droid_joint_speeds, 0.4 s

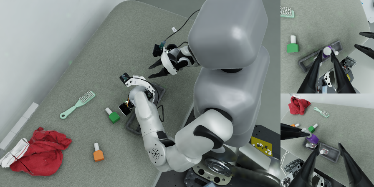R joints -10 -25 28 -30 26 -19 54, 272 -81 153, 70 36 -62, 35 -93 -14, 41. L joints -36 20 -44 -6 -50 19 57, 291 10 138, 40 -53 -75, -49 -82 32, 16. Camera 31 538 1131, 21 -46 -86, -91 -42 0

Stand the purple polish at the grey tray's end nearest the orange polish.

[-0.81, 0.16, -0.44, 0.60, 0.97, -0.18, 1.14, 0.00, 0.54, 0.76, -0.28, -0.37, 0.65, -0.28, -1.01, 1.00]
